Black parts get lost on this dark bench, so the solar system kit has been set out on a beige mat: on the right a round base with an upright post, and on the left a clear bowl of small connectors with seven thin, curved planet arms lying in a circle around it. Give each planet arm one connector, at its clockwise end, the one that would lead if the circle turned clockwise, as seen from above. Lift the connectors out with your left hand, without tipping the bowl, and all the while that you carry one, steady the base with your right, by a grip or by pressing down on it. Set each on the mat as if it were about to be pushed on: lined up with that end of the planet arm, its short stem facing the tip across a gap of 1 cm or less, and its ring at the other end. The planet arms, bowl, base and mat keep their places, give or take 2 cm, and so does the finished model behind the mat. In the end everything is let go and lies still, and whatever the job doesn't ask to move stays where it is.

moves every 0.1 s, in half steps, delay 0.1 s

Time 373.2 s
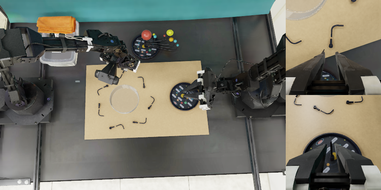C573 R541754331414551500501500600020 L479752358503600500406503535017

R500500500502500500509 L465438440501444474500
R504490500 L451432428496432464500
R510480498 L442436421492426460500
R518464499 L432448423482424457500
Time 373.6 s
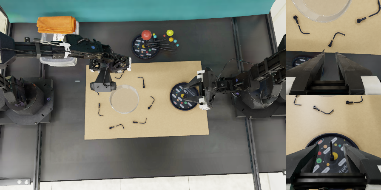C573 R541754331414551501501500600038 L474740348521598504402521497017

R522454499 L428458424476426457500
R526450499 L423472430468428456500
R528448499 L421484434462430456500
R524458499 L425496442458438460500
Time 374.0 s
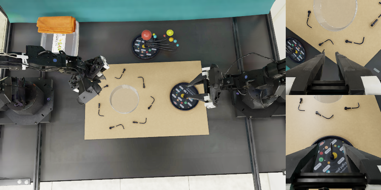C573 R545745331414550501501500600038 L462729335547588506426543448017

R518468501 L430506451456444464500
R510484500 L448514465463460476500
R504494500 L461522476473474485500
L479524487486486495500
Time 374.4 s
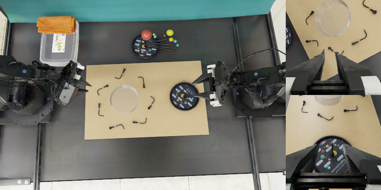C573 R548740331414551500500500600038 L451727327565576503457539418017

L490522494494494502500
L496522498500500506500
L496522502500500506500
L498522502500500506500
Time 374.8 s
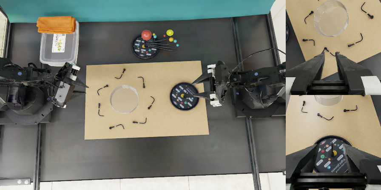C573 R548740331414551501501500600038 L450727326567574502462537415017

L498522500500500506500
L498518502
L498512502
L500504500
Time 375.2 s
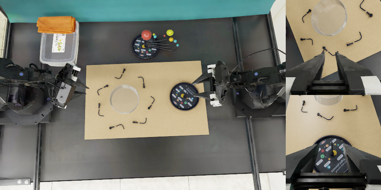C573 R548740331414551501501500600038 L450729326566575502461536415017

R496496500
R496496500
R498498500
R498498500
R496496500
hold
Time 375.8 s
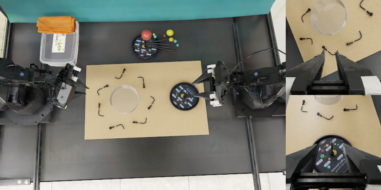C573 R548740331414551501501500600038 L449729326566576502461536415017

hold
hold
hold
hold
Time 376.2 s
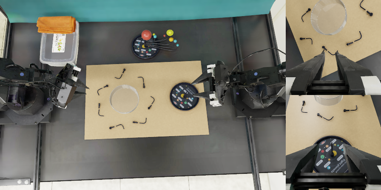C573 R548740331414551501501500600038 L449729326566576502461536415017

hold
hold
hold
hold
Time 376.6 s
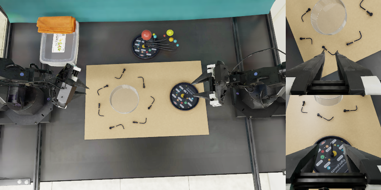C573 R548740331414551501501500600038 L449729326565576502461536415017

done
